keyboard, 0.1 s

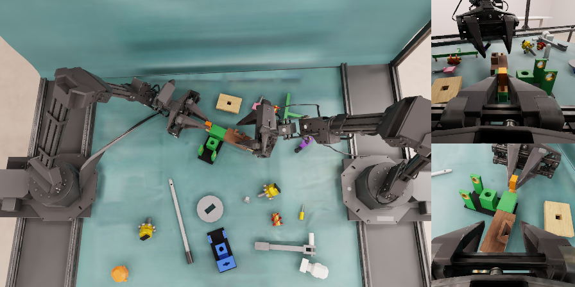R 58 970 317, -85 52 8, 11 2 99, 54. L -42 981 352, 89 -3 -46, -46 0 -89, 11. Camera 1039, -1 96 28, 100 1 0

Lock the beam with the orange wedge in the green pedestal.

L> f2 x11
